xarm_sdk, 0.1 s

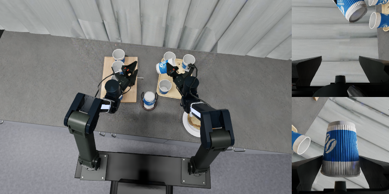R 497 -106 236, 86 47 -19, -5 45 89, 72. L 475 74 254, 86 -51 0, -1 0 -100, 82. Camera 56 6 1002, 33 1 -94, 6 -100 1
right.set_servo_cartesian([496.6, -106.0, 235.7, 102.0, 24.4, 123.4])
right.set_gripper_position(726)
left.set_servo_cartesian([475.3, 73.6, 254.0, -90.3, -0.4, -120.5])
left.set_gripper_position(834)

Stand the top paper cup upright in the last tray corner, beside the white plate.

right.set_servo_cartesian([476.1, -149.0, 192.1, 121.9, 46.3, 138.5])
right.set_gripper_position(704)
left.set_servo_cartesian([464.2, 110.2, 254.8, -90.2, -0.6, -121.1])
left.set_gripper_position(850)
